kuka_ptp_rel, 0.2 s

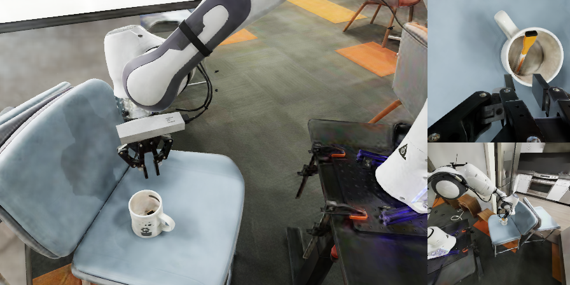R joints -1 43 1 -94 13 131 52, 655 41 186, -11 19 -97, 89 46 -1, 26. Camera 480 529 749, 3 -74 -67, -100 -8 4

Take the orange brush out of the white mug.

PTP_REL {A1 -0.03, A2 0.92, A3 0.02, A4 0.60, A5 0.73, A6 0.48, A7 0.80}
GRIP(25.6)
